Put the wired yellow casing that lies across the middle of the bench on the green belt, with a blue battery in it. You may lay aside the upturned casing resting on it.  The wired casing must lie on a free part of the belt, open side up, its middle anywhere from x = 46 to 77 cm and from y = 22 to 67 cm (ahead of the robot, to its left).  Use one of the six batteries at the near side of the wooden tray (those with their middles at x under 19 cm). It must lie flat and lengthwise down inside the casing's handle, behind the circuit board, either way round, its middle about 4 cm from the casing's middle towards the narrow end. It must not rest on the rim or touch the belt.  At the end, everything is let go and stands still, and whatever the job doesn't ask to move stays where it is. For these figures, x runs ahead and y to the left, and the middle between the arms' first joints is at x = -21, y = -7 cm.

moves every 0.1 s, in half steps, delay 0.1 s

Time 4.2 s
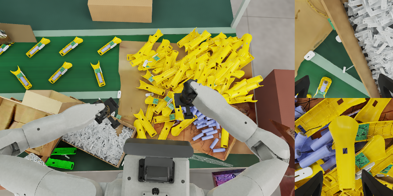C568 R541817363495600497401495488051e625771293 L443822358500596528424518438089e353740289

R498516506e504490506
R500506502e508484508
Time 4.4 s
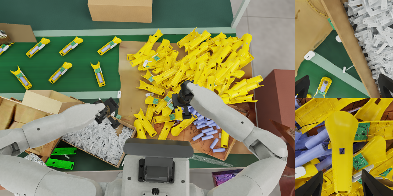C568 R540820364496600498401496486051e624771294 L443822358500596528424518438089e353740289

R500492504
R501484512
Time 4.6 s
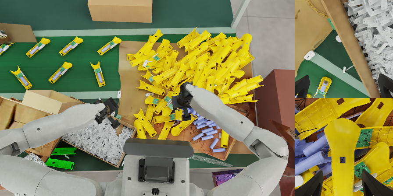C568 R540822363496600497401496485051e625771294 L443822358500596528424518438089e353740289

R500490506
R498494502
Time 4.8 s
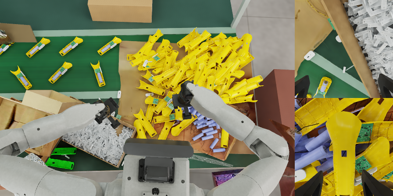C568 R541821364496600498401496486051e625770295 L443822358500596528424518438089e353740289

R498494500
hold
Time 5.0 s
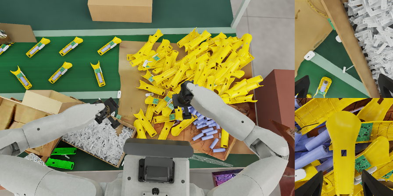C568 R540820364496600498401495486051e625770295 L443822358500596528424518438089e353740289

hold
hold
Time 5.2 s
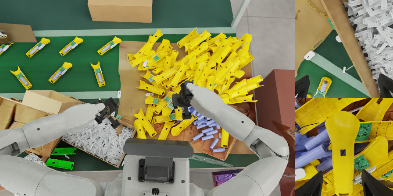C568 R540820364496600499401495486051e625770295 L443822358500596528424518438089e353740289

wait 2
R498518502
R496536502500498500500
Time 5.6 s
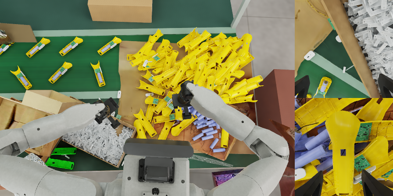C568 R540820365496600499401496486051e625770295 L443822358500596528424518438089e353740289

R494546498e502492506
R492552492e505484510
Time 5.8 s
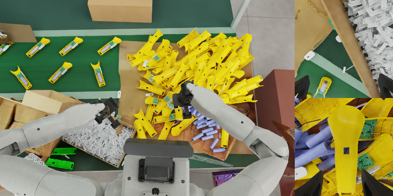C568 R541823365496600500401496485051e625770295 L443822358500596528424518438089e353740289

R496532500
R505510516
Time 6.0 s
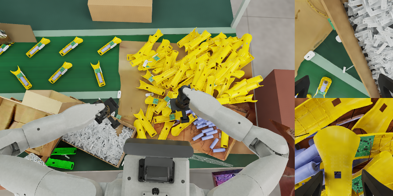C568 R539830362495600497401495484051e625770295 L443822358500596528424518438089e353740289

R503506512502500500475e505486510
R496506500500498502475e504486508
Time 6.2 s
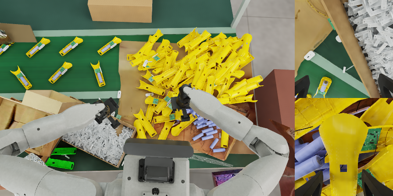C568 R540830365496600499401496485045e625769296 L443822358500596528424518438089e353740289

R500498502500500500486
R504496504500502500493
